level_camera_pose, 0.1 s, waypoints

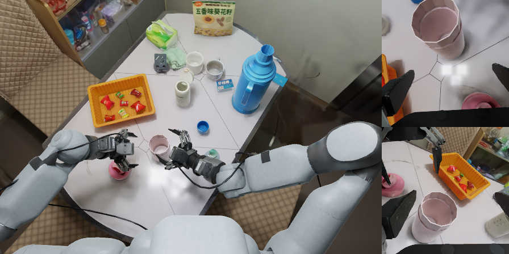R -90 942 313, -72 41 56, 42 -38 82, 100. L -189 1020 303, 47 86 21, 7 20 -98, 100. Camera 1147, 1 93 37, 100 -1 0
R477735328428541556542462582100 L453755326547586521507520402100

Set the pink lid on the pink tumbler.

R480748323431533565561479576100 L441761324525596512500513401100
